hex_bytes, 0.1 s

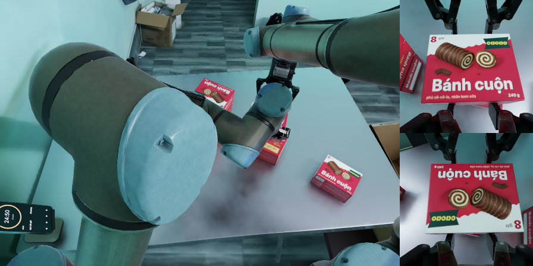R 242 734 665, -14 91 -40, -94 0 34, 48. L 202 732 557, 15 91 39, 94 0 -35, 48. Camera 884, 0 79 61, 100 0 0

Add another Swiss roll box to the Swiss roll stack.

80E82C7CA7F87FB81471F81A7CE7D37F980080C740
